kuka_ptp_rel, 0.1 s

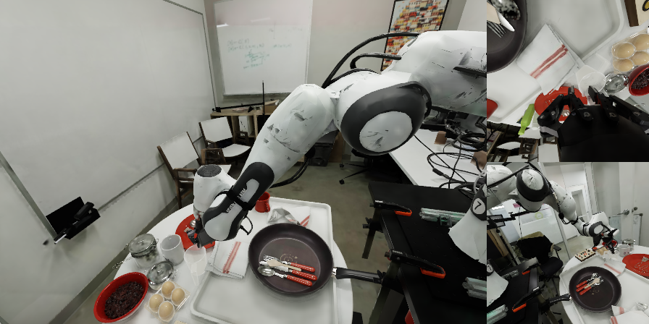R joints 13 75 -11 -71 14 158 38, 763 46 123, 23 -4 -97, 61 78 11, 40. Camera 400 492 712, 33 -83 -44, -94 -33 -8

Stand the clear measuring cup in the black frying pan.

PTP_REL {A1 -0.20, A2 1.50, A3 -0.05, A4 1.95, A5 0.02, A6 -0.46, A7 0.02}
GRIP(40.3)
